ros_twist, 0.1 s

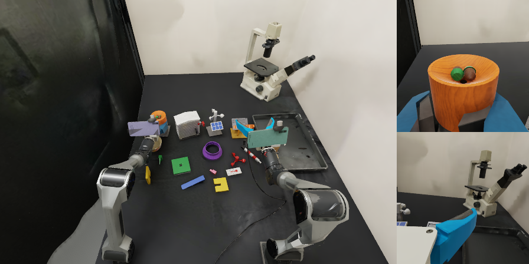R 528 -264 215, 100 9 -3, 9 -100 4, 151. L 636 231 105, 99 -8 -14, -8 -100 0, 104. Camera -112 -6 858, 66 1 -75, 1 -100 -1

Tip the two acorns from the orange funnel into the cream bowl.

right_twist: {linear: {x: 0.000, y: 0.000, z: 0.000}, angular: {x: 0.00, y: 0.00, z: 0.00}}
right_gripper: {position: 0.151}
left_twist: {linear: {x: 0.000, y: -0.001, z: 0.021}, angular: {x: 0.00, y: 0.00, z: 0.00}}
left_gripper: {position: 0.085}
